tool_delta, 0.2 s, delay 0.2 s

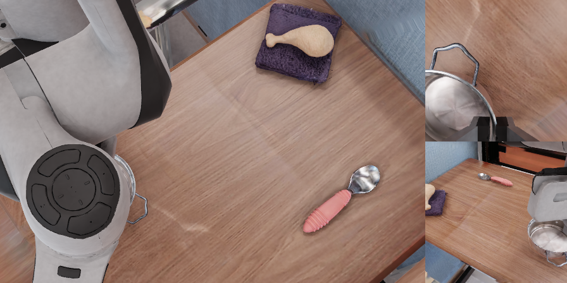R -151 714 143, -17 98 10, -15 8 -99, 5. Camera 780, 0 94 33, 100 0 0

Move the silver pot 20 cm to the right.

R461543516499500497495
